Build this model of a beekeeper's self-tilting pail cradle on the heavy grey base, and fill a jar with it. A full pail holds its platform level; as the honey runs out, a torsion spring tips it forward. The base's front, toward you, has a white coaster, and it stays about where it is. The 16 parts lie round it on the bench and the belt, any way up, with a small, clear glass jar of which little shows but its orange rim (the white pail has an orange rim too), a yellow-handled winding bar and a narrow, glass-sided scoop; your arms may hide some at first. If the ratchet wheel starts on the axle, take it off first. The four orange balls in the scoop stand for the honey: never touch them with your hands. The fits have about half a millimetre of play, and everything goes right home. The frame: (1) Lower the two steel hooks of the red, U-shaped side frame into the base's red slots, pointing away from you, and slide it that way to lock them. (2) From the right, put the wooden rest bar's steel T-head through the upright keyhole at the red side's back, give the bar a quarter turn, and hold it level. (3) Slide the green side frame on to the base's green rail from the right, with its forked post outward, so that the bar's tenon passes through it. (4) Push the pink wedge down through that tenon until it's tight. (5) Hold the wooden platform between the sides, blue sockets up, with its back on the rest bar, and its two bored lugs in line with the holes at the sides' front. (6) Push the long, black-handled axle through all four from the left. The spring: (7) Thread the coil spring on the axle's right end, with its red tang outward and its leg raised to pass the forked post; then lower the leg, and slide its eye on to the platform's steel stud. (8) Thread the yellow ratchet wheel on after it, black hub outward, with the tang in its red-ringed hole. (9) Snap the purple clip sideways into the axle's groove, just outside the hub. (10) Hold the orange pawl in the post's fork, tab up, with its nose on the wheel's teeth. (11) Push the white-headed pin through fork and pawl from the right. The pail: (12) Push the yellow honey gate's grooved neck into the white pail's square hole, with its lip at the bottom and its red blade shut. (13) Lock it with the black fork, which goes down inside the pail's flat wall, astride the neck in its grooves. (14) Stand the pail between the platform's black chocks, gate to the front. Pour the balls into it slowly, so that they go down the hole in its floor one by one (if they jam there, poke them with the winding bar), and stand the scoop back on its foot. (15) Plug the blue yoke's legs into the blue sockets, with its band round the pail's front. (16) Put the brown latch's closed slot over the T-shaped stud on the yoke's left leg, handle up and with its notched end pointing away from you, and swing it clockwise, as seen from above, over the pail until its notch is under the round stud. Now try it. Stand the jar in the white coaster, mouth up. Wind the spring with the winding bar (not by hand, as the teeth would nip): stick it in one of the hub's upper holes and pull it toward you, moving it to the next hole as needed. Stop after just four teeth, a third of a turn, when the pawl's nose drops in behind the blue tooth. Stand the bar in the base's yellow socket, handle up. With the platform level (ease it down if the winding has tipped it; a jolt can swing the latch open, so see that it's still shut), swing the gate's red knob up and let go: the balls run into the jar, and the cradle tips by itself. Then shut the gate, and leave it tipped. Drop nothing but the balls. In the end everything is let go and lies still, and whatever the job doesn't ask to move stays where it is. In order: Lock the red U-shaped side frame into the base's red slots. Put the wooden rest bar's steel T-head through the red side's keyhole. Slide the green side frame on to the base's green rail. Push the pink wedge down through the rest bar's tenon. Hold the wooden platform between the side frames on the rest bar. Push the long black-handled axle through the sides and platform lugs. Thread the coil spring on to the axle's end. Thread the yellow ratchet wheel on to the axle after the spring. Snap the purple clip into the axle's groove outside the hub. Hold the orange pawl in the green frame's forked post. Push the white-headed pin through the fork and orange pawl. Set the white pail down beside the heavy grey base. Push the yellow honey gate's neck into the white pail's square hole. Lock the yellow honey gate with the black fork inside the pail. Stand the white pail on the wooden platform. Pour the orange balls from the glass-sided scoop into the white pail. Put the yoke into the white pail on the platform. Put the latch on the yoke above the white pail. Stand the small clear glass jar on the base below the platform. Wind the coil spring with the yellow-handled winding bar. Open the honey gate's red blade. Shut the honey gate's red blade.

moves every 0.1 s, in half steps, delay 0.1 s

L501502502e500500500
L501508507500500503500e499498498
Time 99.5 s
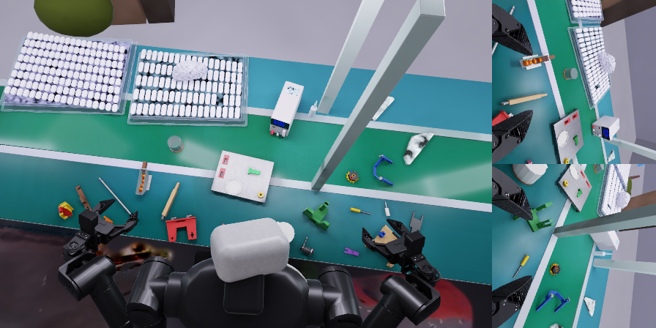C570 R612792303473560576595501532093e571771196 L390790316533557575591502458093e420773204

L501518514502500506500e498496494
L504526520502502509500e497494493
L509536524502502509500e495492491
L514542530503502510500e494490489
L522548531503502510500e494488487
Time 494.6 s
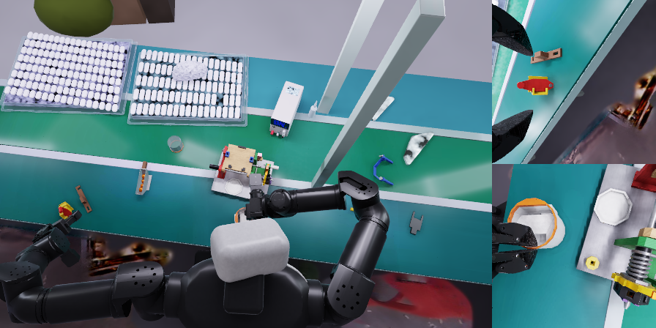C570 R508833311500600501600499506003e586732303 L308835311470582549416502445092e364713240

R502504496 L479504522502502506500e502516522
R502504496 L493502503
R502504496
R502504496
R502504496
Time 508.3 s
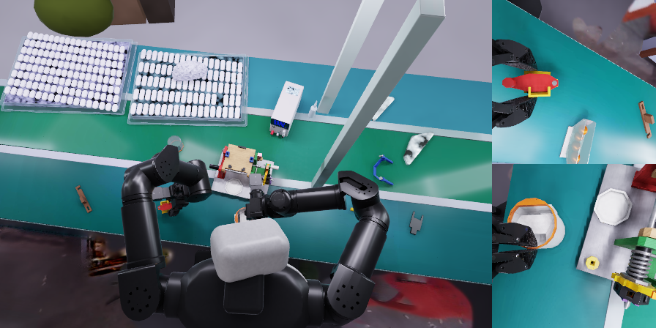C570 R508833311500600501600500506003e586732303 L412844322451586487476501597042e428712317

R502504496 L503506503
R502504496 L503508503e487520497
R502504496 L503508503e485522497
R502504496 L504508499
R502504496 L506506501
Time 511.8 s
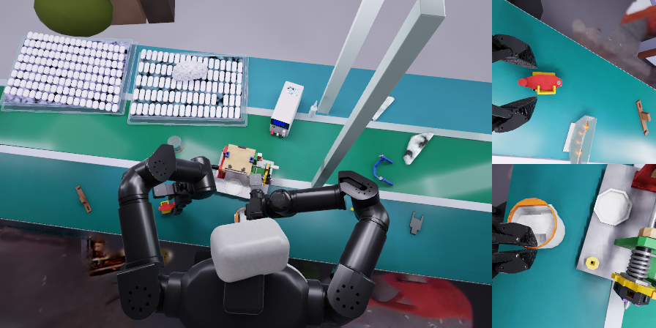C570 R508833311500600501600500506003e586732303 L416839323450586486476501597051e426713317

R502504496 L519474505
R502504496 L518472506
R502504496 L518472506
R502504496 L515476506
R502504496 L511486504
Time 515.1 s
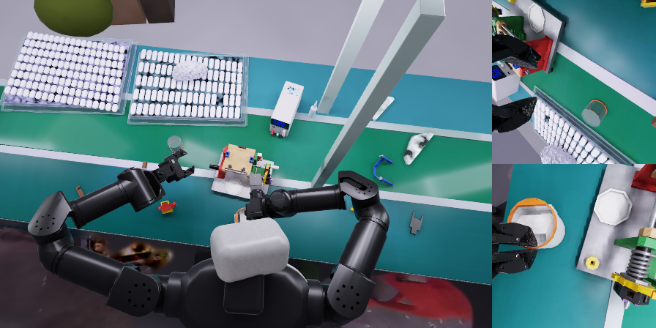C570 R508833311500600501600500506003e586732303 L437803369532572562451457575051e371715272

R502504496 L455396526534494491500e474498420
R502504496 L467420516525496495500e485498443
R502504496 L479452506514498499500e492498465
R502504496 L491482502507498499500e497500484
R502504496 L499496498
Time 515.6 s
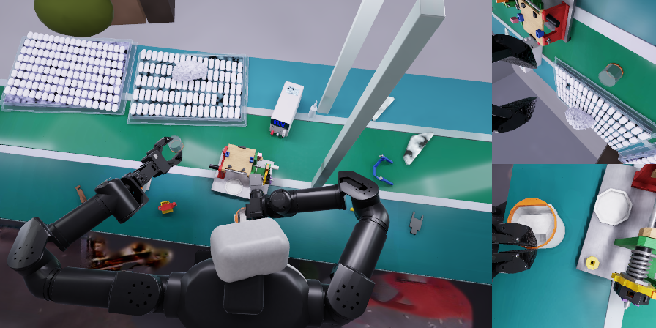C570 R508833311500600501600500506003e586732303 L430786373532558575446446565051e366715258

R502504496
R502504496
R502504496
R502504496
R502504496
R502504496
R502504496
R502504496
R502504496
R502504496
R502504496
R502504496
R502504496 L503502500e501500502
R502504496 L510510500502500496500e501502504
R502504496 L522522498504500492500e502506509
R502504496 L528538490506498488500e504512515
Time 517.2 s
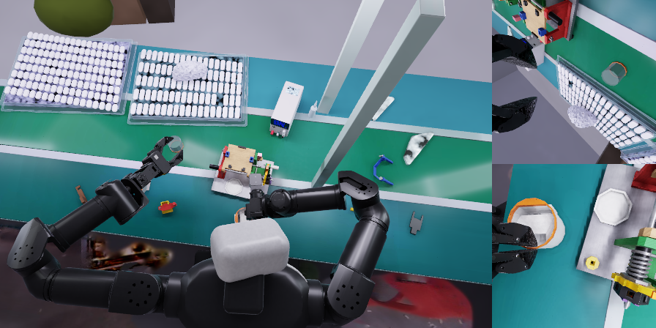C570 R508833311500600501600500506003e586732303 L432786373533555577445445563051e366715258

R502504496 L534548485506496482500e505516516
R502504496 L535558477505492478500e507522518
R502504496 L532566466504488476500e508528519
R502504496 L526568456503484472500e509534518
R502504496 L517570448502478470500e510540515
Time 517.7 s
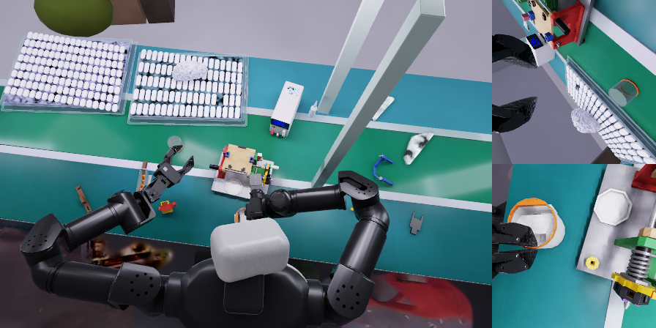C570 R508833311500600501600500506003e586732303 L440795369536541584430452554051e368720261

R502504496 L503580433498472468500e512544511
R502504496 L490582421494468467500e513548507
R502504496 L471586410491462466500e513550500
R502504496 L455590400488458469500e513552494
R502504496 L445592388483456473500e513552487
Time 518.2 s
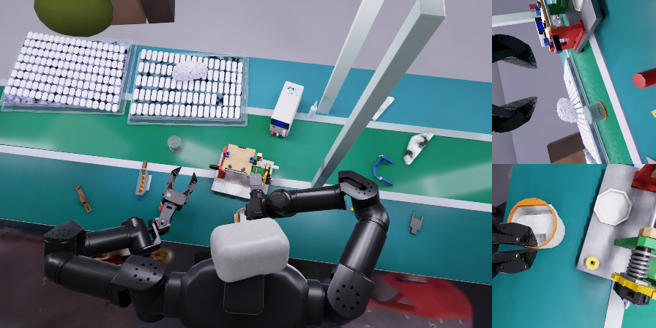C570 R508833311500600501600500506003e586732303 L436811353520531593407477528051e370731263

R502504496 L439590380481454477500e513548482
R502504496 L436584377479456481500e514546479
R502504496 L442578377479460484500e512540477
R502504496 L444568386480464488500e510534477
R502504496 L454556398481470489500e509528480
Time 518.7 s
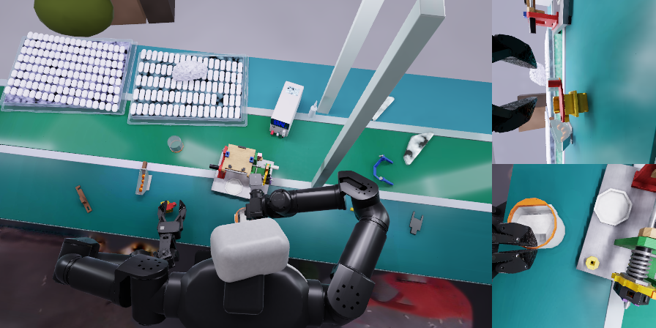C570 R508833311500600501600500506003e586732303 L420829325490543590400497491051e373742259

R502504496 L464540421487478493500e507520484
R502504496 L481526451490488498500e505514491
R502504496 L495514478494496499500e502506496
R502504496 L501506494
R502504496
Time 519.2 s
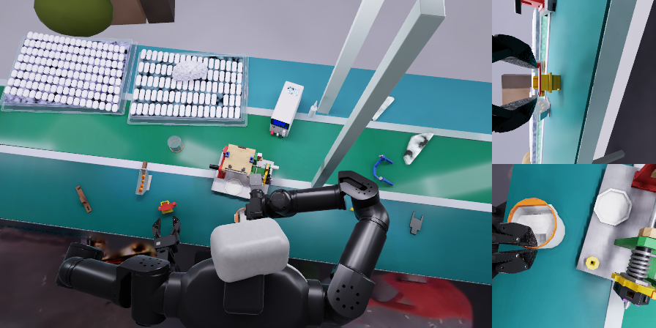C570 R508833311500600501600500506003e586732303 L414836311480551584403500477051e374745256

R502504496
R502504496
R502504496
R502504496
R502504496
R502504496
R502504496
R502504496
R502504496
R502504496
R502504496
R502504496 L498506510
R502504496 L494512521
R502504496 L491514528
R502504496 L492510522
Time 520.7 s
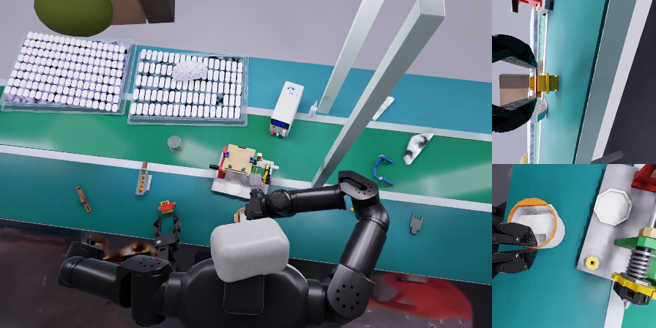C570 R508833311500600501600500506003e586732303 L413838314480552583403500477051e375746257

R502504496 L494510521
R502504496 L493512523
R502504496 L493512526
R502504496 L494508521
R502504496 L494506515
